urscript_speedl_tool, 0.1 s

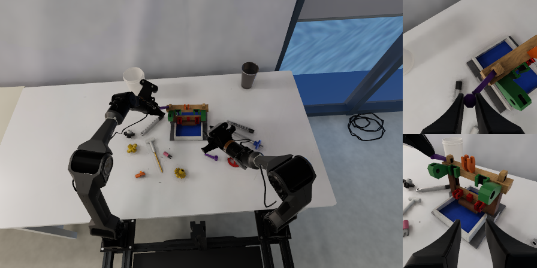R 9 846 487, -57 39 73, 78 -3 63, 31. L -220 815 592, 26 84 48, 84 4 -54, 15. Camera 979, -2 87 49, 100 3 0

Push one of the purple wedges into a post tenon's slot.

speedl(in_tool([0.000, 0.000, 0.000, 0.00, 0.00, 0.00]), a=5) # right
rq_move(176) # right
speedl(in_tool([0.006, 0.000, 0.003, -0.03, 0.00, 0.06]), a=5) # left
rq_move(255) # left
